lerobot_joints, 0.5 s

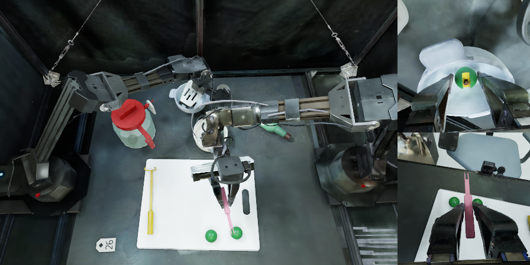R joints -9 21 0 51 90 -120, -107 -53 171, -80 -12 -58, -18 98 6, 13. L joints 30 45 -30 9 79 58, 297 34 24, 9 15 -98, -85 52 0, 36. Camera -223 11 811, 44 0 -90, -3 -100 -1
{"right_j1.pos": -9.3, "right_j2.pos": 21.0, "right_j3.pos": -0.2, "right_j4.pos": 51.5, "right_j5.pos": 89.9, "right_j6.pos": -120.2, "right_grip.pos": 20, "left_j1.pos": 30.0, "left_j2.pos": 45.2, "left_j3.pos": -29.8, "left_j4.pos": 9.3, "left_j5.pos": 79.0, "left_j6.pos": 58.2, "left_grip.pos": 57}

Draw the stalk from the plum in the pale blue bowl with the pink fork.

{"right_j1.pos": -16.6, "right_j2.pos": 12.7, "right_j3.pos": 5.0, "right_j4.pos": 48.8, "right_j5.pos": 95.7, "right_j6.pos": -121.2, "right_grip.pos": 0, "left_j1.pos": 30.0, "left_j2.pos": 45.3, "left_j3.pos": -29.9, "left_j4.pos": 9.3, "left_j5.pos": 79.3, "left_j6.pos": 58.2, "left_grip.pos": 50}
